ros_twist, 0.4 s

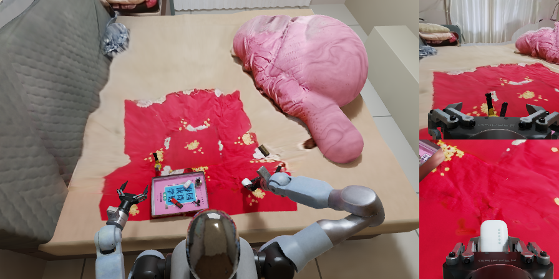R 447 -233 53, 39 32 -86, 62 -78 0, 45. L 423 336 206, 93 -24 -28, -25 -97 0, 103. Camera -104 18 1322, 56 -4 -83, -6 -100 0

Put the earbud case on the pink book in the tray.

right_twist: {linear: {x: 0.022, y: 0.277, z: 0.043}, angular: {x: -0.01, y: -0.01, z: 0.11}}
right_gripper: {position: 0.000}
left_twist: {linear: {x: 0.000, y: 0.000, z: 0.000}, angular: {x: 0.00, y: 0.00, z: 0.00}}
left_gripper: {position: 0.103}
